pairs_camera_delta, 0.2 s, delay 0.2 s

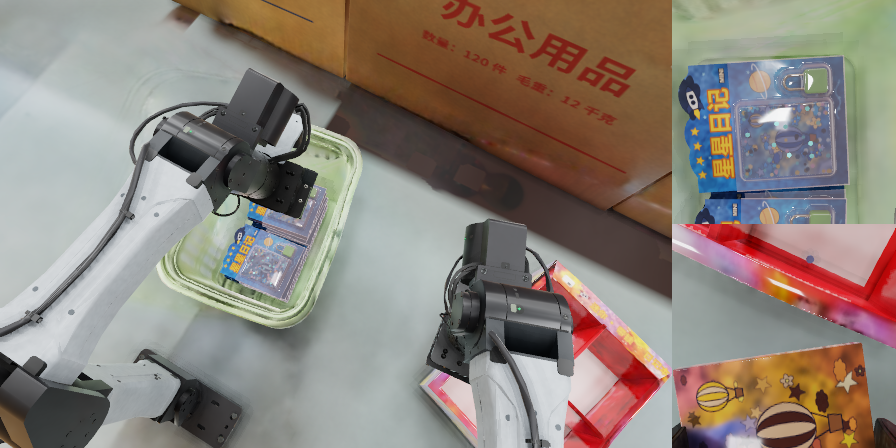R 169 150 586, 13 30 95, -41 88 -22, 66. L -87 -59 643, 14 2 99, 92 36 -14, 83. Camera 783, 0 -34 -94

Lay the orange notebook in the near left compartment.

R: position x=+31 y=+37 z=+4 rotation rx=-1.3 ry=+0.8 rz=+14.4 grip=-10 | L: position x=-2 y=+3 z=+6 rotation rx=-1.0 ry=-1.1 rz=+0.0 grip=-1
